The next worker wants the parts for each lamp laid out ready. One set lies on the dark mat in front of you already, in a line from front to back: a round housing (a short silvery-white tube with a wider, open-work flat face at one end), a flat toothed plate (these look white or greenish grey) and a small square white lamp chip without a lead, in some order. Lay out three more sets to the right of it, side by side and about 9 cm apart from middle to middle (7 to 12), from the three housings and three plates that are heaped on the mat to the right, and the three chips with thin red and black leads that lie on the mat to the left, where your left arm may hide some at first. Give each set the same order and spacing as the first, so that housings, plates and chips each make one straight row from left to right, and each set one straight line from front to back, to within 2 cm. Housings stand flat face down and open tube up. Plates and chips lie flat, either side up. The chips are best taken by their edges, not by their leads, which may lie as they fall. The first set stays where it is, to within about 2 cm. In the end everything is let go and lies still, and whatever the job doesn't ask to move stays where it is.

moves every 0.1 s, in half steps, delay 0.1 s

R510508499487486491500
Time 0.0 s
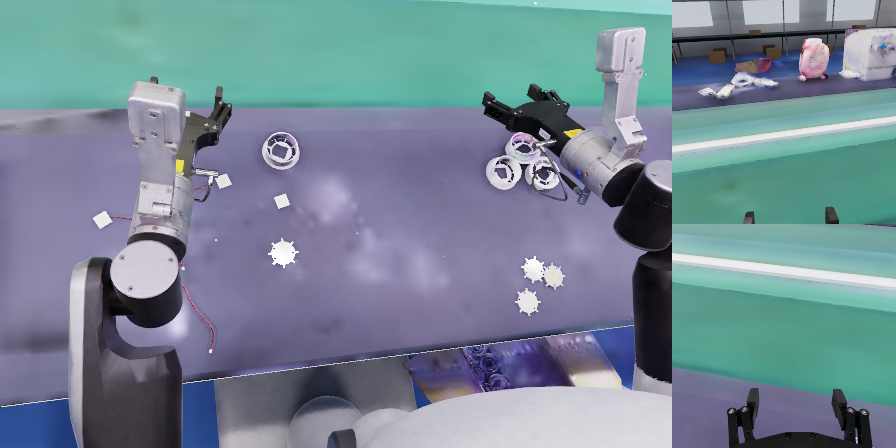C571 R592642342476556579596501528070e637635224 L481641329503527596600502496070e482634188

R520514498476470480500
R537506508474466473500
R539506508474464473500
R549512509473464467500e627344600
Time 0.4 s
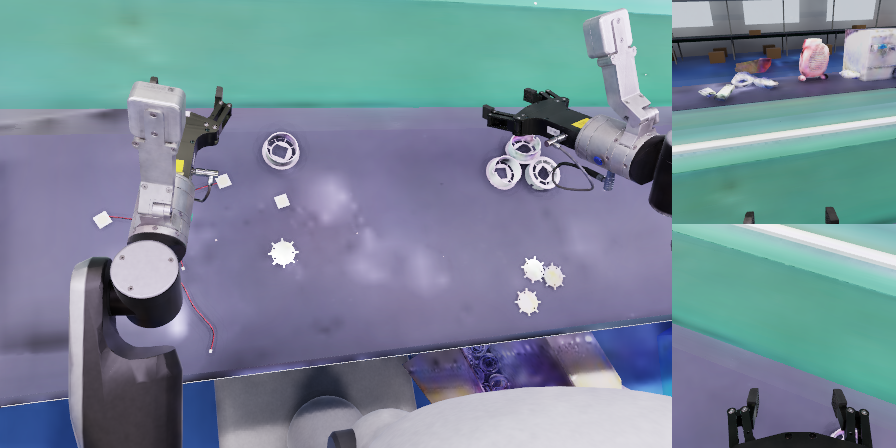C571 R593646341467572562588499548070e651624236 L481641329503527596600502496070e482634188

R547508510473466469500e586348594
R549506513475466470500
R547502514475466471500
R541500512474466473500
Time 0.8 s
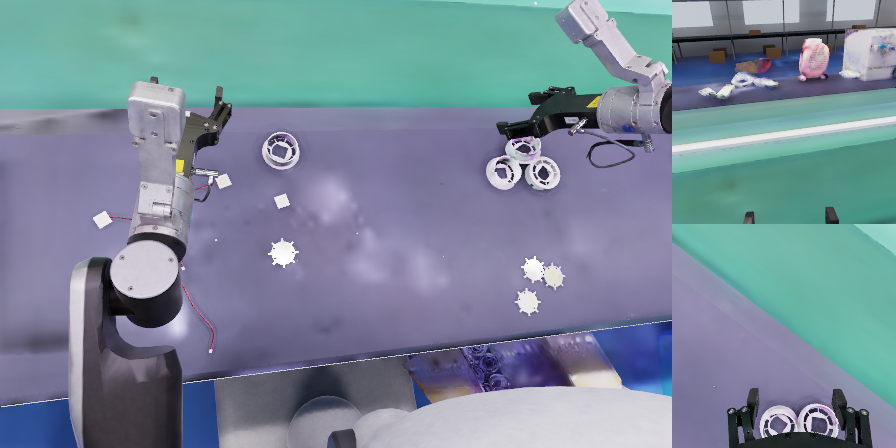C571 R601651339470589535571496571070e667598254 L481641329503527596600502496070e482634188

R537498514474466473500
R535498515476466476500
R529498515474464475500
R529500511474464475500
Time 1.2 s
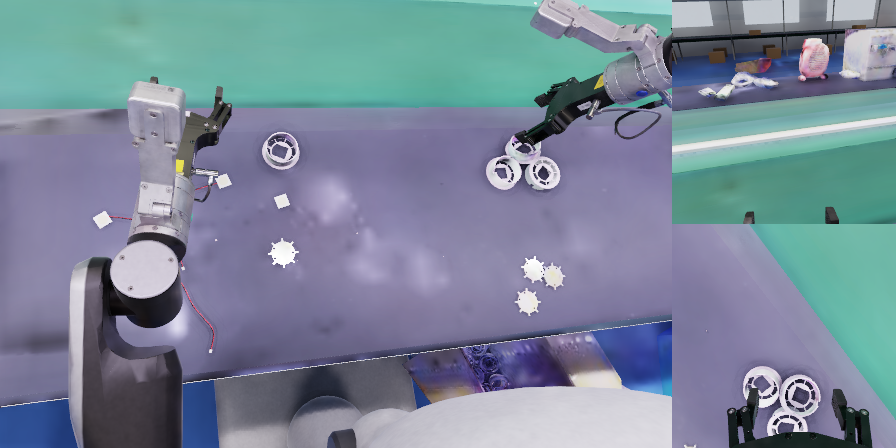C571 R608654339481598508550503587070e664583269 L481641329503527596600502496070e482634188

R525502510474464475500
R523510508474466475500e431434568
R517514508476468478500e417418571
R519516514489482485500
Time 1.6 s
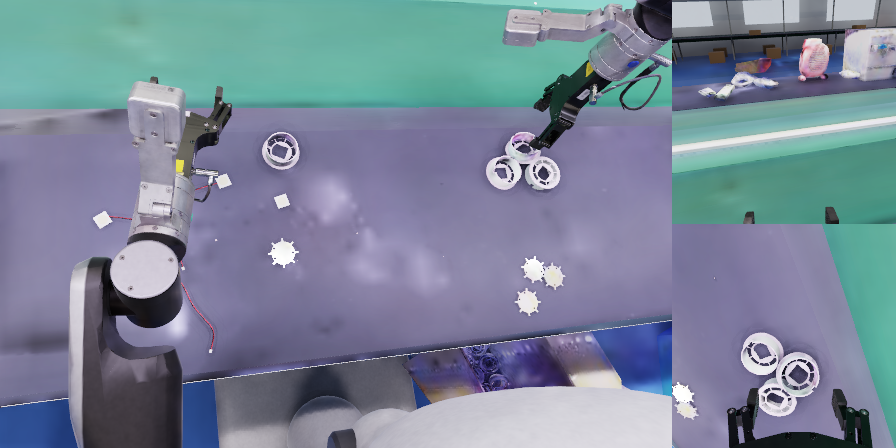C571 R613657338497599484527516595070e653573281 L481641329503527596600502496070e482634188

R515522515501496492500
R506522503
R500512496e494496503
Re494490503
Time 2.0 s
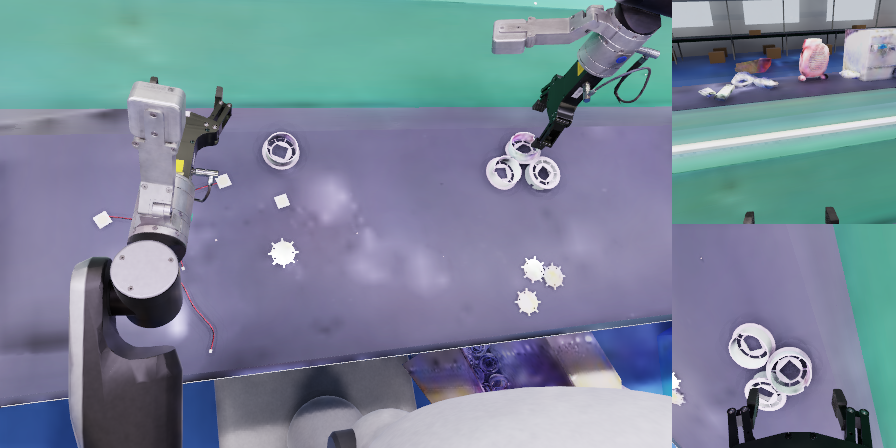C571 R615661340502598482524517596070e647569286 L481641329503527596600502496070e482634188

R502496502
hold
hold
hold
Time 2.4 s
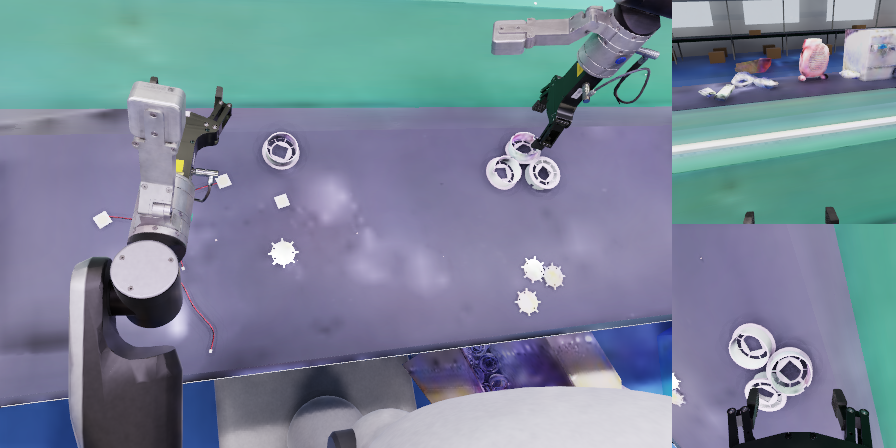C571 R615661340503598482524517596070e646568287 L481641329503527596600502496070e482634188

hold
R501522494489490493500
R503544488477480484500
R503550486481484484500
R503542488491492491500
R507536489
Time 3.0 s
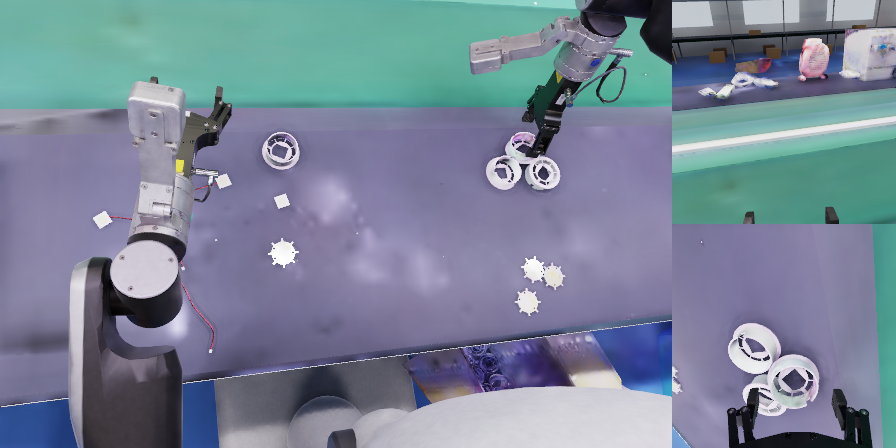C571 R615668338512595473516525595070e637570291 L481641329503527596600502496070e482634188

R507536489e486498505
R505522492500500500466e487490505
R508504501502498496466
R500498502502500498476
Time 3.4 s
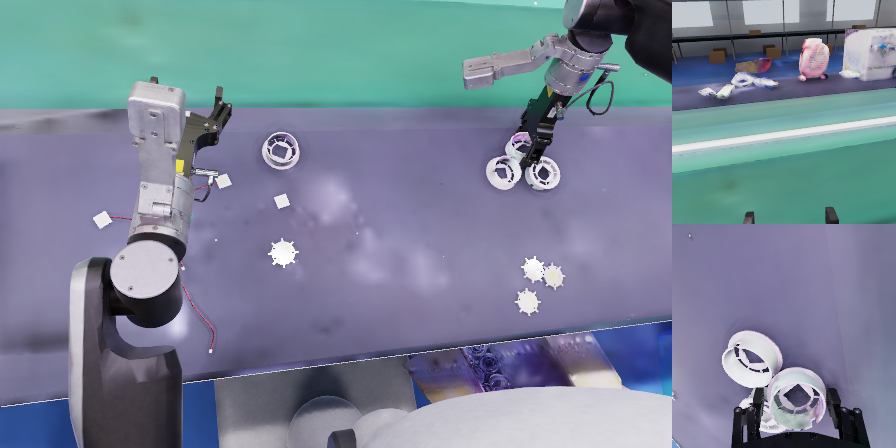C571 R616673336513595472515526595055e635571292 L481641329503527596600502496070e482634188

R500500500500500500487
R502500502500500500487
R502500502500500500487
hold
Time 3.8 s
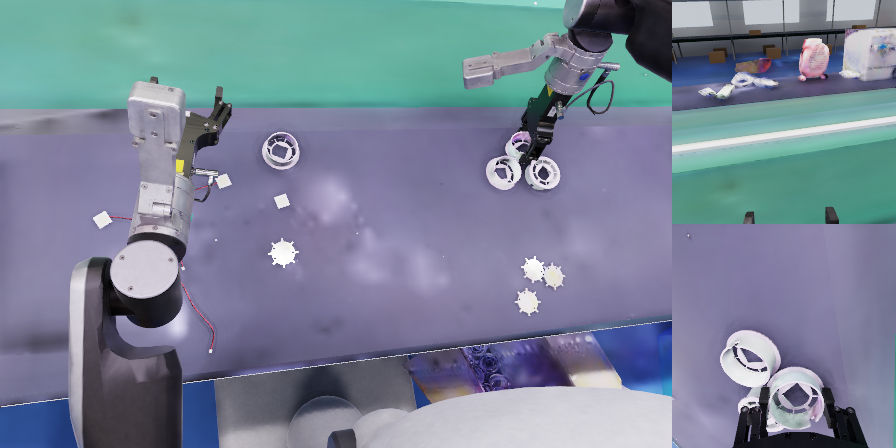C571 R616673337513595472515526595050e635570292 L481641329503527596600502496070e482634188

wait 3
R500482500504500502490
R500464500508500503490
R499454506531500513490
R497454510550500523490
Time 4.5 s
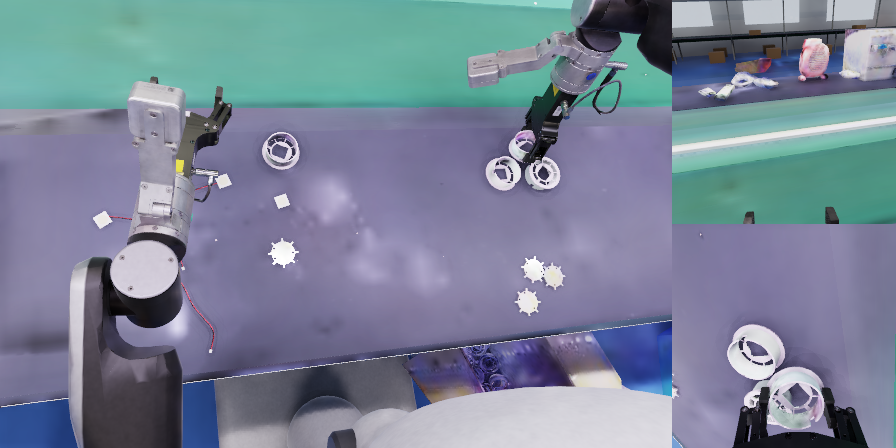C571 R616669337512597478514521597050e639567290 L481641329503527596600502496070e482634188

R482462496536502523490
R463472490520502518490
R425486487511498513490
R399494482505498513490
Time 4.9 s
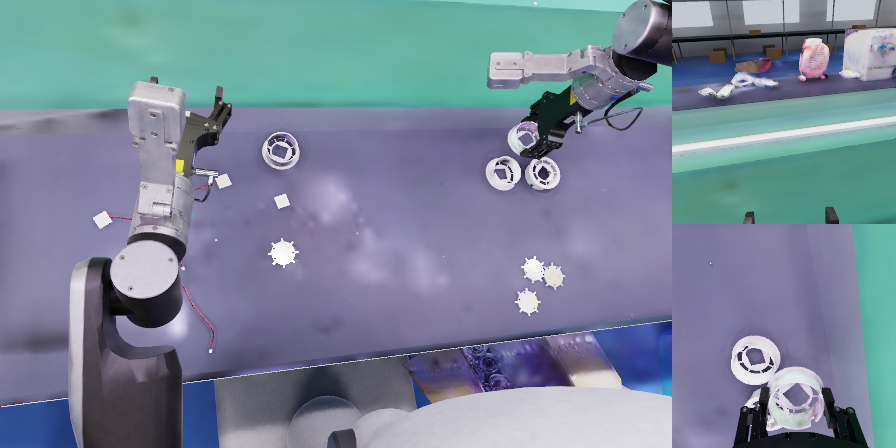C571 R610663336498600499514501599050e654563281 L481641329503527596600502496070e482634188

R377500478501496512490
R372502476501496512490
R386518477501496512490
R404536479501498510490
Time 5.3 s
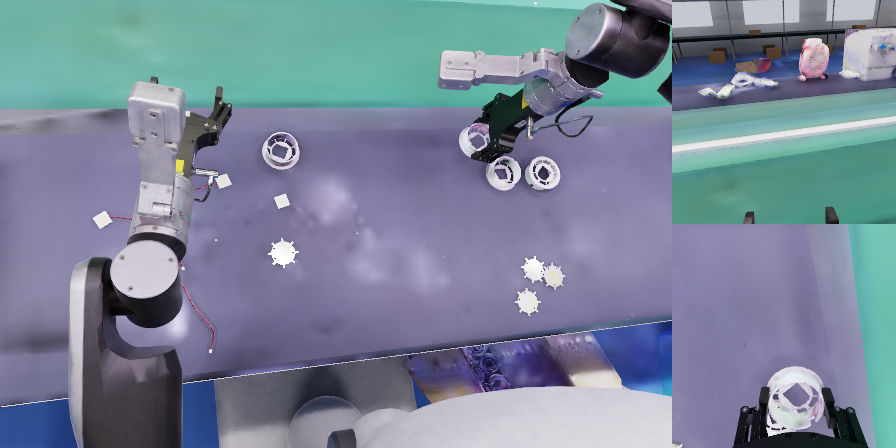C571 R587663333490599501513500599050e650567284 L481641329503527596600502496070e482634188

R449550485
R481554492
R500542500
R500528500
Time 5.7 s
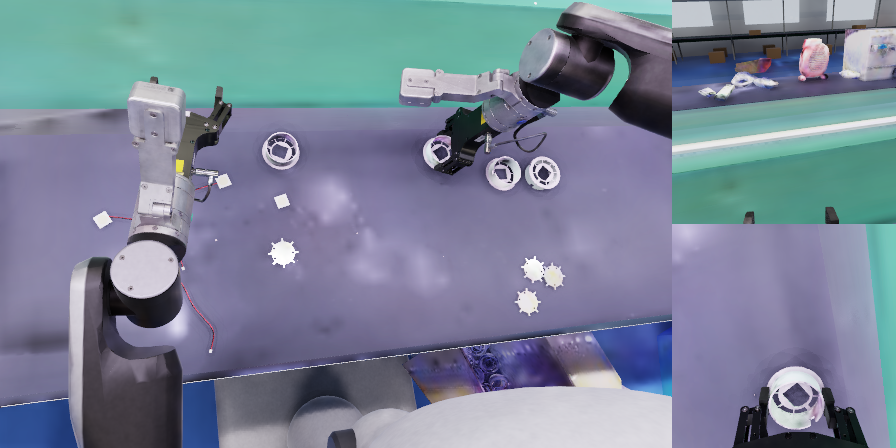C571 R578672330486599501512500599050e645573287 L481641329503527596600502496070e482634188

R500512502
R500504502
hold
hold
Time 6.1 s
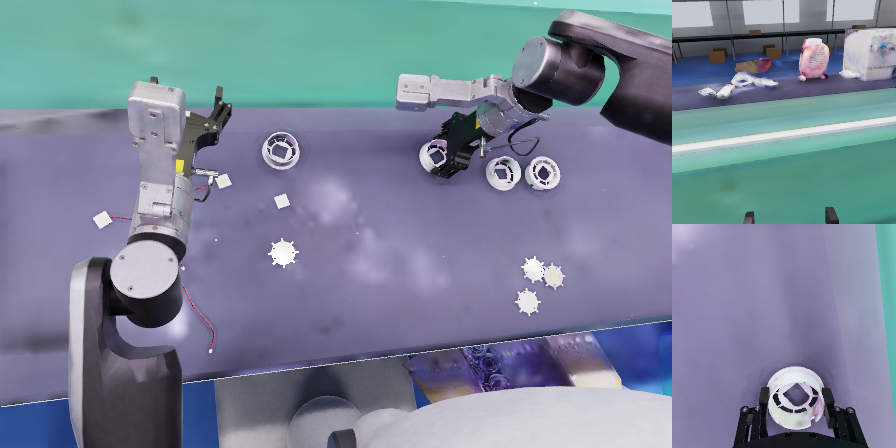C571 R578675330486599501512501599050e644575287 L481641329503527596600502496070e482634188

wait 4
R500500500500500500520
R500500500500500500520
R500500500500500500517
hold
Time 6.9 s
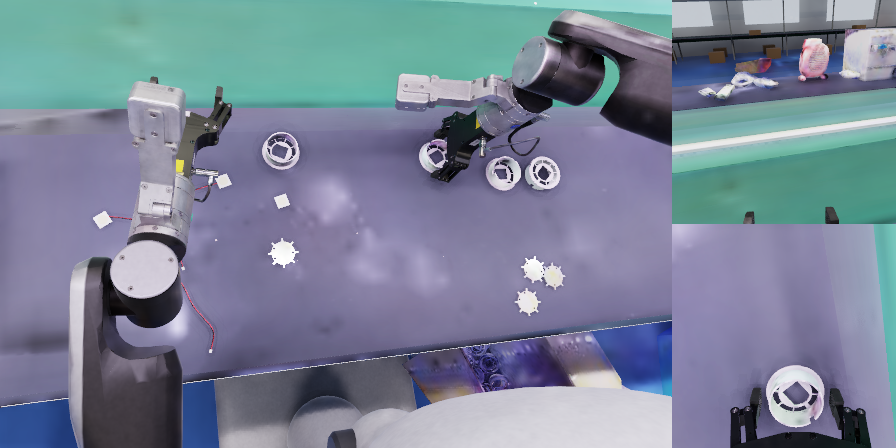C571 R578675330486599501512500599068e644575287 L481641329503527596600502496070e482634188

hold
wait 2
R500480500
R500460500
R528444499502504500500
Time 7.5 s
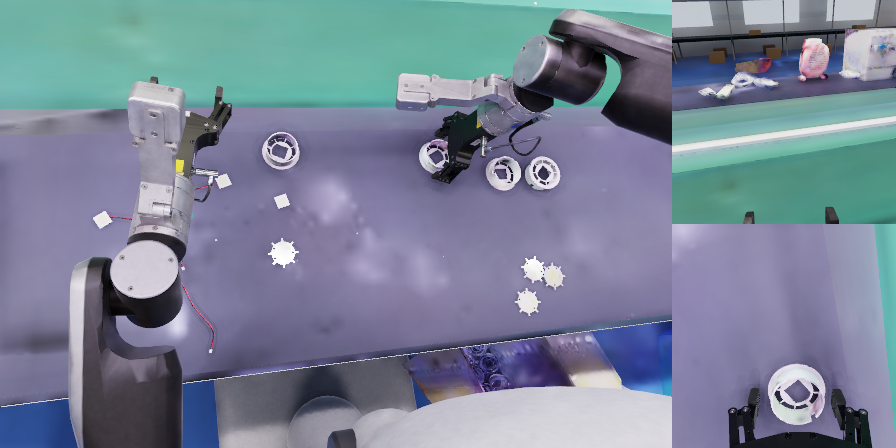C571 R578673330487599501512501599069e645574287 L481641329503527596600502496070e482634188

R557442495502506500500
R593460491500508500500
R612478486500508500500
R616486483500510500500
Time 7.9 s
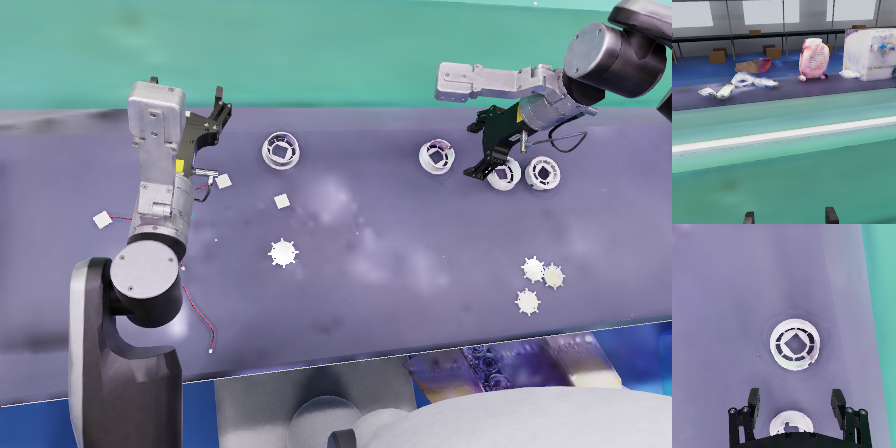C571 R590664328487599502515500599069e654568280 L481641329503527596600502496070e482634188

R608486484500510500500
R571502489500506502500
R541518494
R516516496
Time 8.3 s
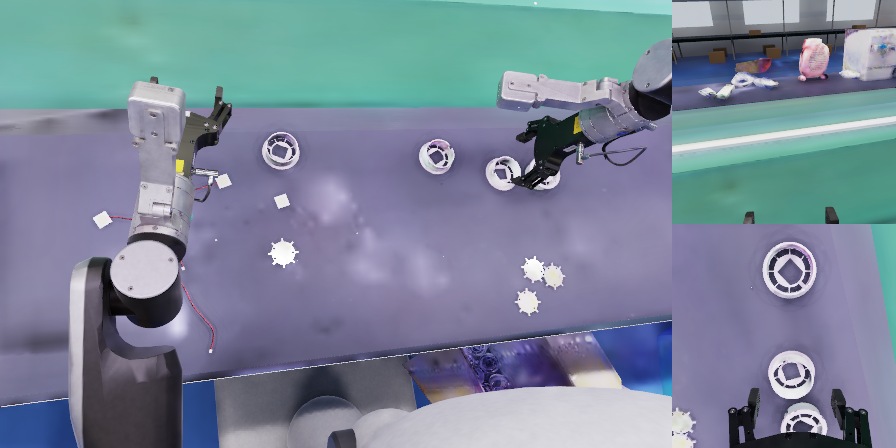C571 R607663326486599503519500598069e665566270 L481641329503527596600502496070e482634188

R508508497
hold
hold
R500516498500502500500
R496534498
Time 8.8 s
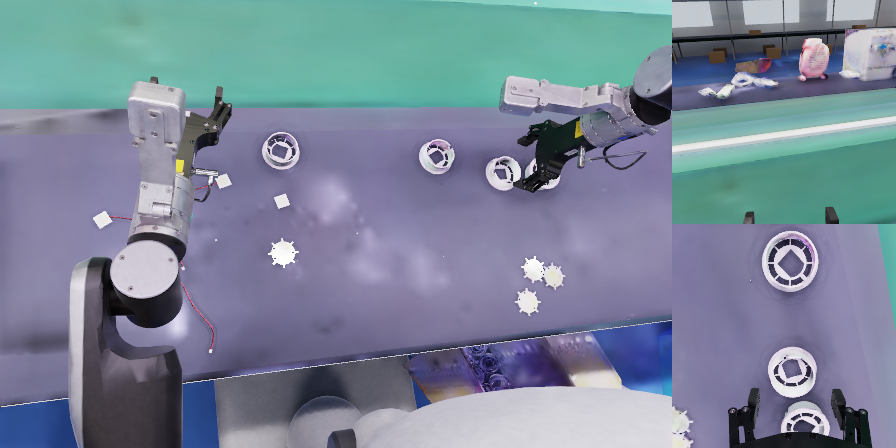C571 R609665326486599503520500598069e665567270 L481641329503527596600502496070e482634188

R492538495
R492534497
R492530499
R492530499
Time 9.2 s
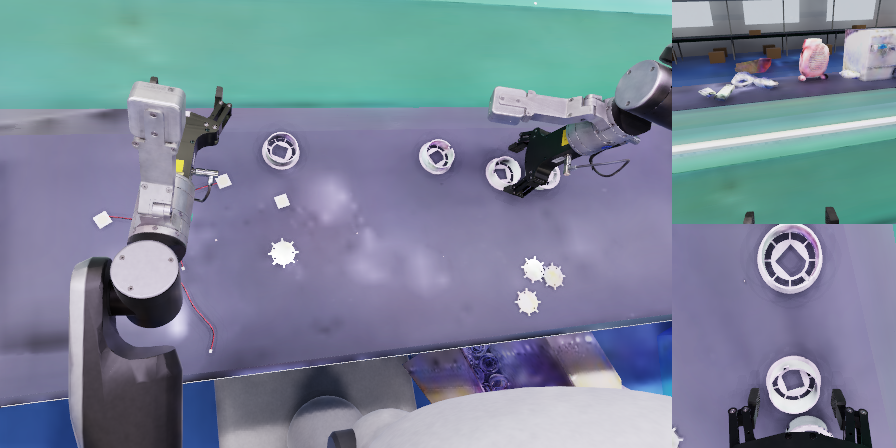C571 R608672326486599503521500598069e664569271 L481641329503527596600502496070e482634188

R494518499500500500467
R496506500500500500467
R496498500500500500477
R496498500500500500487
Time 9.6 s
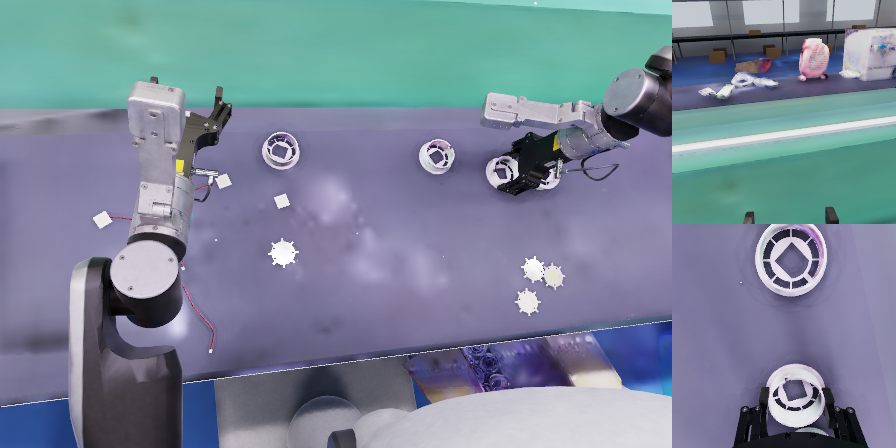C571 R608676326487599503521500598049e663571272 L481641329503527596600502496070e482634188

R496498500500500500487
R498498502500500500487
R498500500
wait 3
R500478500
R500456500
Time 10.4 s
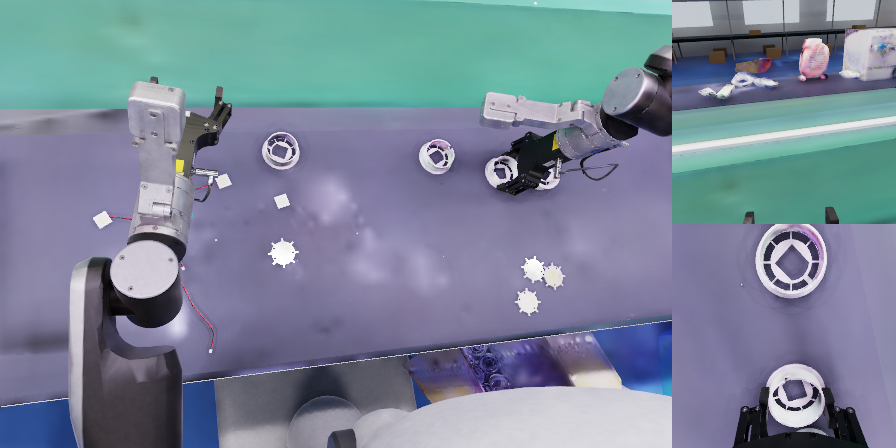C571 R608675325487599503521500598049e663570272 L481641329503527596600502496070e482634188

R477436506
R451430509
R409454510
R382484511
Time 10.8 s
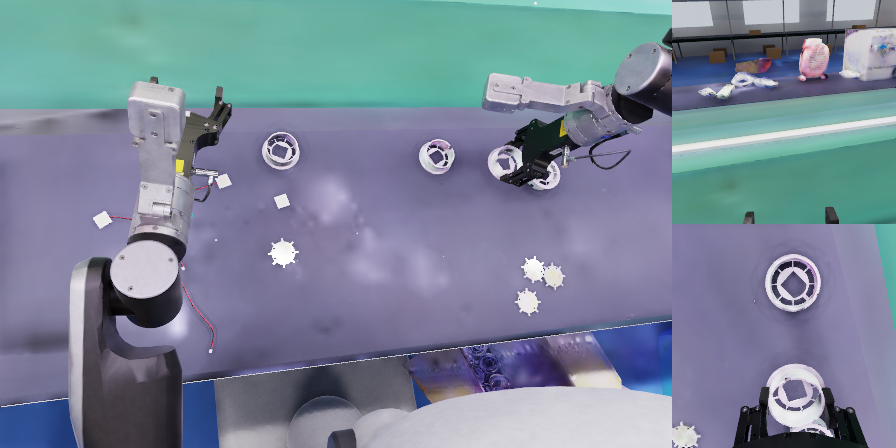C571 R601664326487599503522500598049e661568274 L481641329503527596600502496070e482634188

R371502506
R373504506
R373502506
R371502504
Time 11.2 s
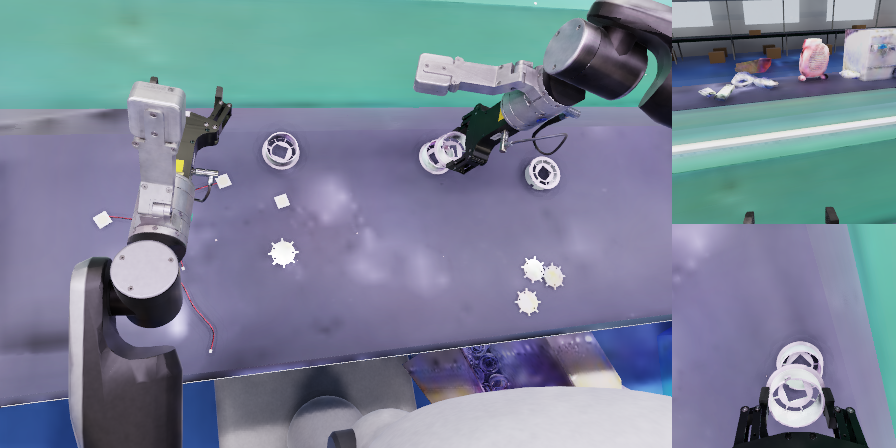C571 R576663328487599503522500598049e648571285 L481641329503527596600502496070e482634188

R391524502
R413544502
R458554498
R486552497e473512508
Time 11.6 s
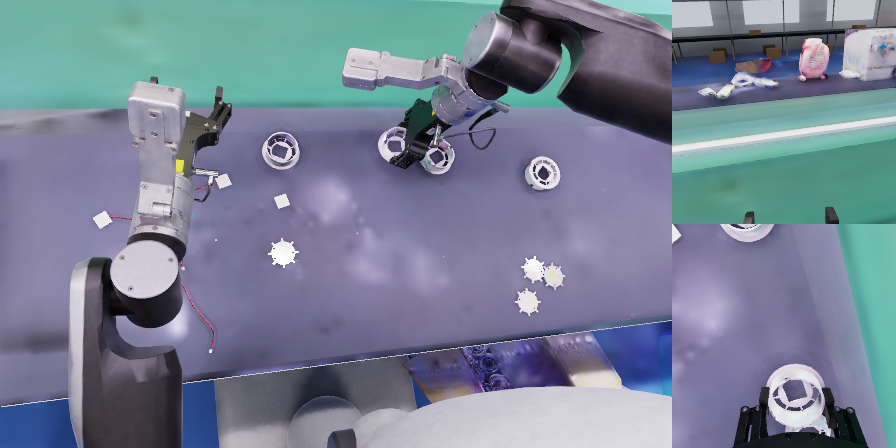C571 R557668329487599503521499598049e633577292 L481641329503527596600502496070e482634188

R502540498e486498505
R506526503
R502510504
R502504502
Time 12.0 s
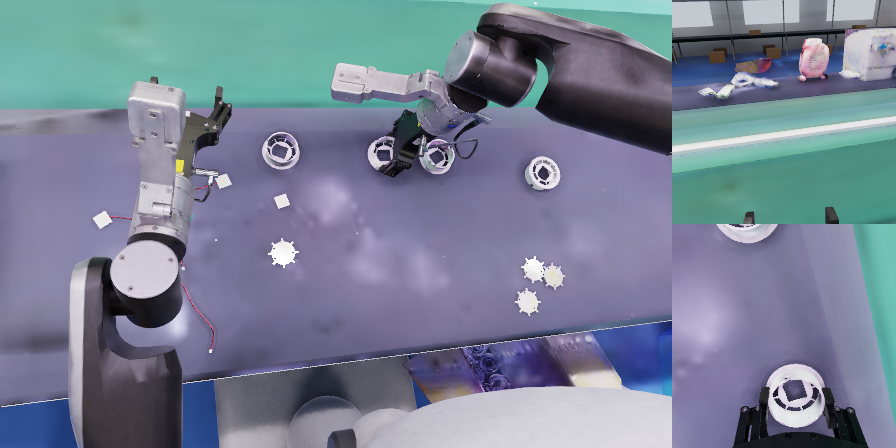C571 R556674329486599503521500598049e630578293 L481641329503527596600502496070e482634188

hold
hold
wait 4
R500502500500500500521
R500500500500500500521
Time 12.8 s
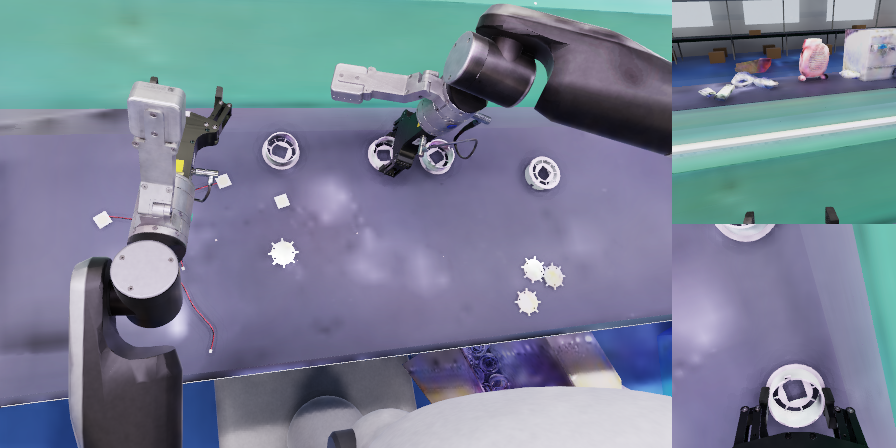C571 R556675329487599503521500598051e630578293 L481641329503527596600502496070e482634188

R500500500500500500517
hold
hold
hold
